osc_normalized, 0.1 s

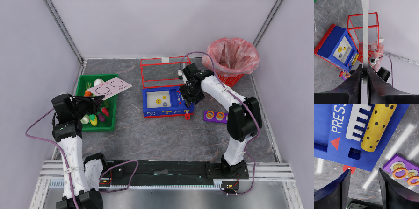R 324 -145 106, 19 11 -97, 42 -91 -2, 45. L 263 279 268, 88 -22 -42, 40 -11 91, 6. Camera -159 7 949, 49 3 -87, 1 -100 -3

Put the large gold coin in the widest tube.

[0.007, 0.058, 0.010, 0.006, -0.012, 0.008, -0.11, 0.000, 0.000, 0.000, 0.000, 0.000, 0.000, 1.00]
